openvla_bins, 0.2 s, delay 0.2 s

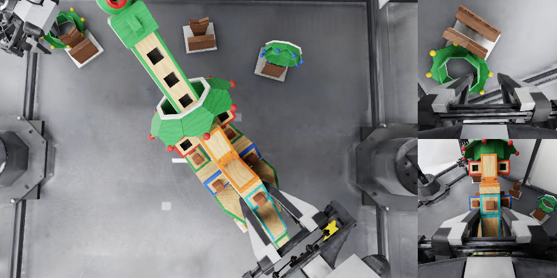R 65 79 401, -58 -70 41, 79 -61 7, 31. L -375 -231 694, 16 22 96, -35 92 -15, 43. Camera 712, 1 -9 -100

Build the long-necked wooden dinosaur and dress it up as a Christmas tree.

128 128 128 128 128 128 0 128 128 128 128 128 128 187
